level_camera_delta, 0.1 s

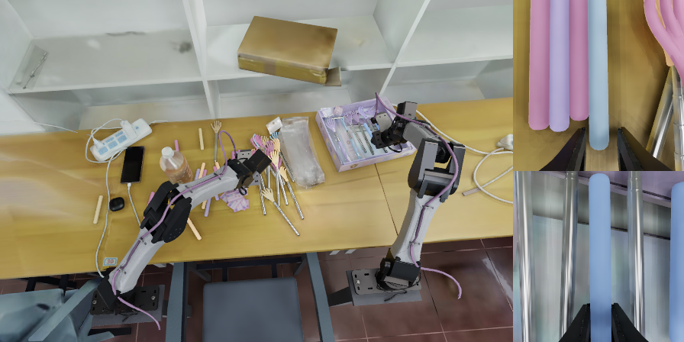R 454 947 639, -15 89 43, 95 1 30, 12. L -63 960 491, -5 87 49, 100 1 10, 21. Camera 974, -2 88 47, 100 2 0

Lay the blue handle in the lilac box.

R500485500502500500514 L500500500500500500479
